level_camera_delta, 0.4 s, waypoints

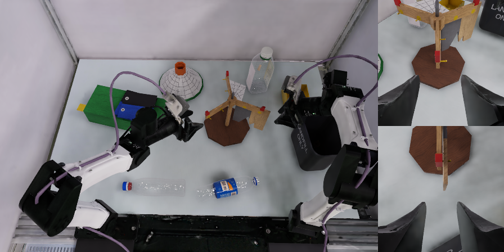R 297 797 514, -74 58 35, 42 -1 91, 43. L 14 768 488, 82 11 56, 56 0 -83, 52. Camera 983, -1 86 51, 100 1 0

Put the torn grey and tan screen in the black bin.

R472523520501502499499 L530504523502499499501
